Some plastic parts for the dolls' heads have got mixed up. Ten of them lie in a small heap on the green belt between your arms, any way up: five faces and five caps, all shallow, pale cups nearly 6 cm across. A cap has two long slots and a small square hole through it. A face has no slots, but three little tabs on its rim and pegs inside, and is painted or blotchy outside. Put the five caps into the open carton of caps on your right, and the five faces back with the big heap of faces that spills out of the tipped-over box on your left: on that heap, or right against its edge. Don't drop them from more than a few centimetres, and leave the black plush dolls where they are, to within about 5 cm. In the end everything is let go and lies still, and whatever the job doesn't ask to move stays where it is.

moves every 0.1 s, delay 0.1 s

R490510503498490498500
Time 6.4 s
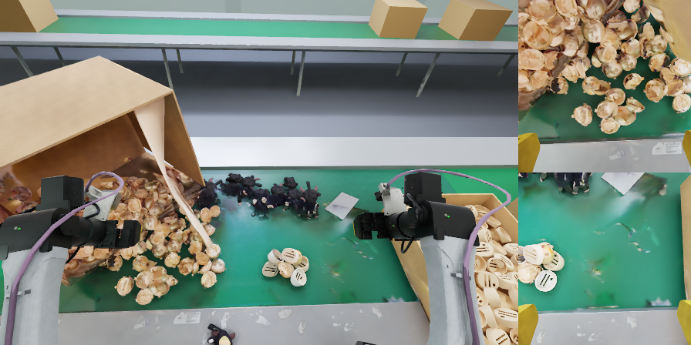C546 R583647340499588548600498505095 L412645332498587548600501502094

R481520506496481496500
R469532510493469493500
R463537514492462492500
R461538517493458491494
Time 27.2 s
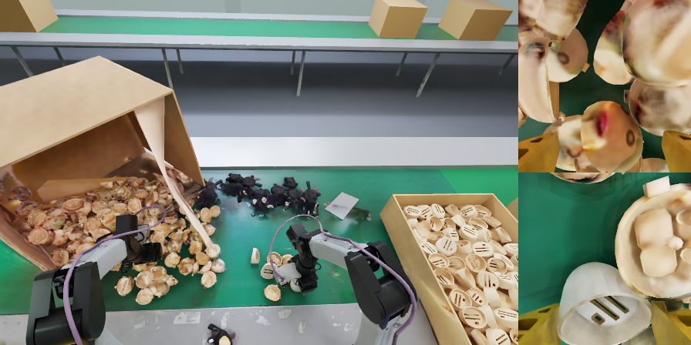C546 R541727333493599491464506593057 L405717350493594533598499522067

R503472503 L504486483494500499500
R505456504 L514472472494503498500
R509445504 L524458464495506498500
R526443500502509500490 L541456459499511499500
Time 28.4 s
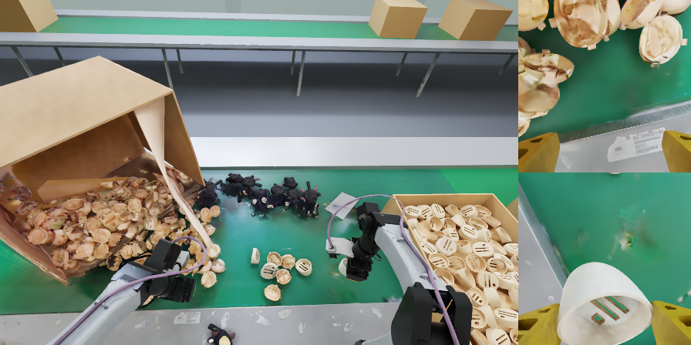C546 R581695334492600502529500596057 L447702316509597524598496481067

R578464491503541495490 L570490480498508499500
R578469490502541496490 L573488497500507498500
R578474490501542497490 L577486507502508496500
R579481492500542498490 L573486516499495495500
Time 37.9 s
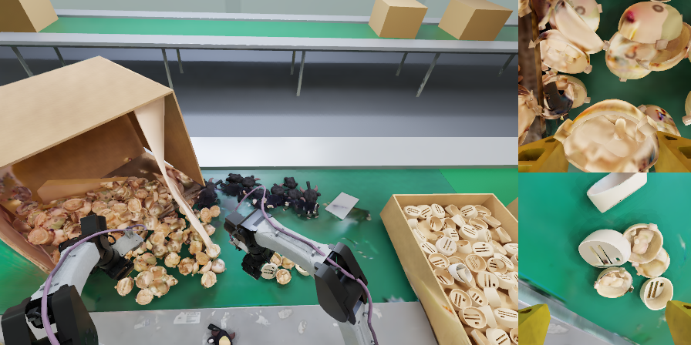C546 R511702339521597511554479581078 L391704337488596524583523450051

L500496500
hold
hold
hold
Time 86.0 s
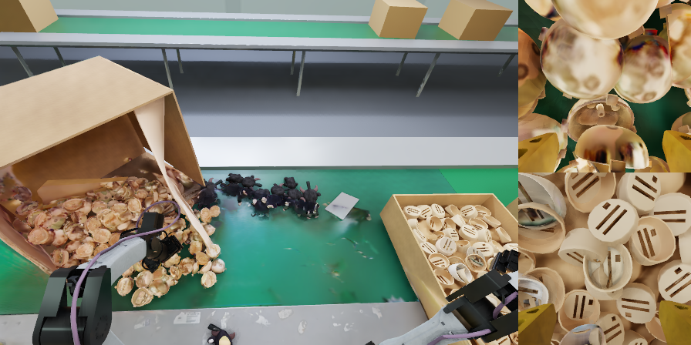C546 R686679320527596511574487433070 L425716349502595530573478565068

L499438485
L500440488
L502456494
L503471496
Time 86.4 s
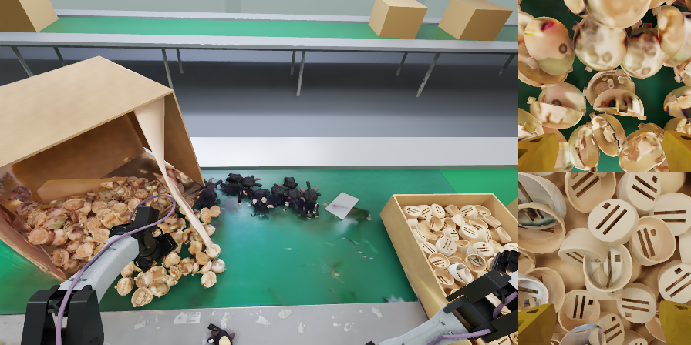C546 R686679320527596511574487433070 L423703345500596527573482566068

L503479498503501499500
L503480502504501499500
L503479505506501498500
L504479506506501498500
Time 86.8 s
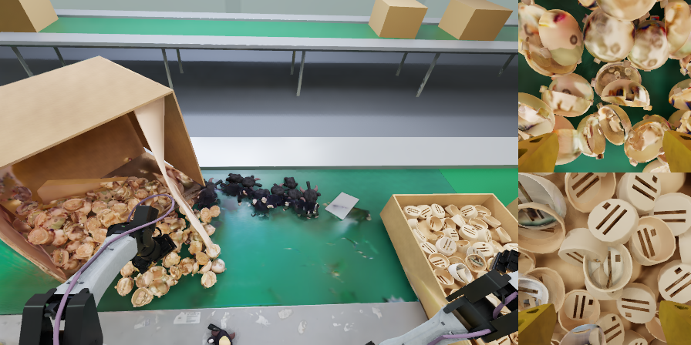C546 R686679320527596511574487433070 L423702342499597524573485567068

L504480507506501498500
L504484507505501498500
L504493504503501498500
L503499501
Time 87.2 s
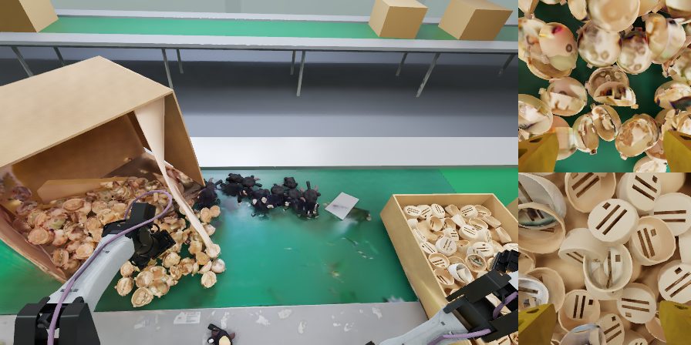C546 R686679320527596511574487433070 L423697344499596529573481565068

L502502500
L501502500
hold
hold
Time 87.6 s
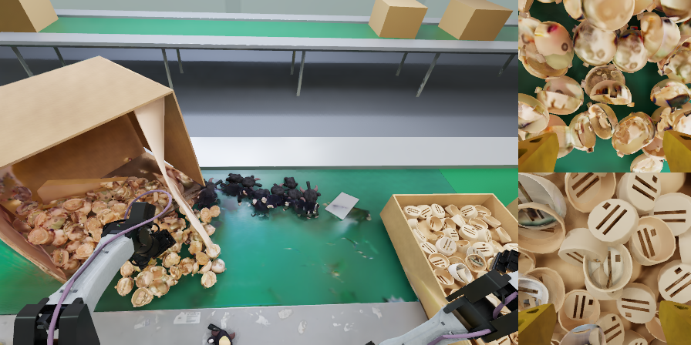C546 R686679320527596511574487433070 L424696344501596529573479565068

hold
hold
hold
hold
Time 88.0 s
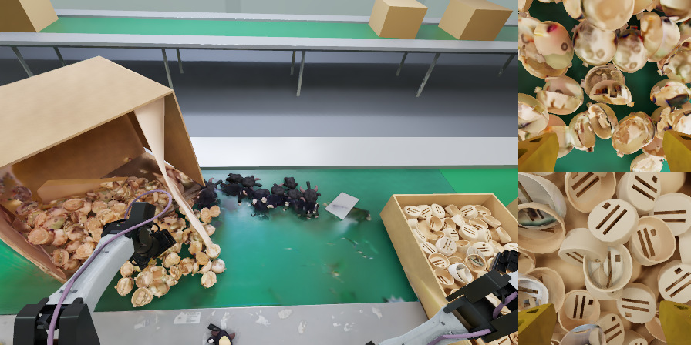C546 R686679320527596511574487433070 L424696344501596529573479565068

hold
hold
hold
hold
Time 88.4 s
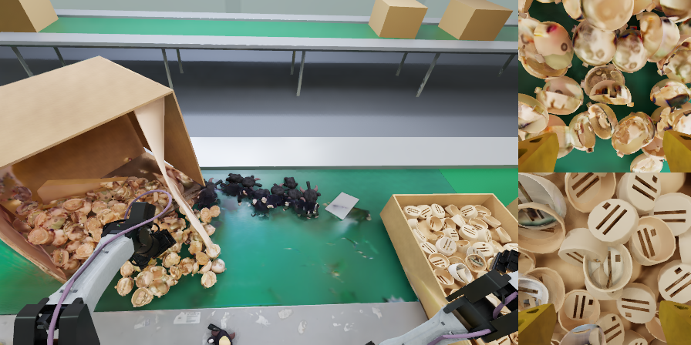C546 R686679320527596511574487433070 L424696344501596530573479565068

hold
L500502499
L500501499
hold
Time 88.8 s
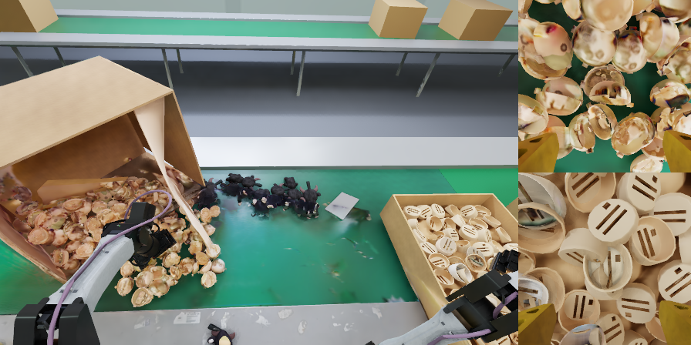C546 R686679320527596511574487433070 L424697344501595530573479565068

done
